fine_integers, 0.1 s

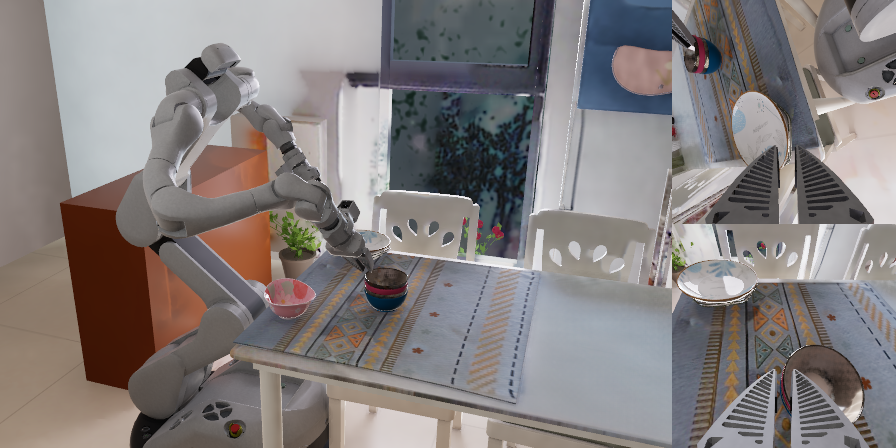R 481 -64 115, 22 62 -75, 97 -18 13, 19. L 227 291 127, 59 -20 -79, -73 29 -62, 21. Camera 965 -1676 856, -31 89 -34, 94 33 0
48103,-6436,11452,-20007,-17437,-8659,1870,22657,29106,12713,-14986,21810,-7304,2136

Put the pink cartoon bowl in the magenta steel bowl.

46338,-7674,13044,-20048,-17536,-8700,1976,22661,29099,12712,-14993,21816,-7293,2298
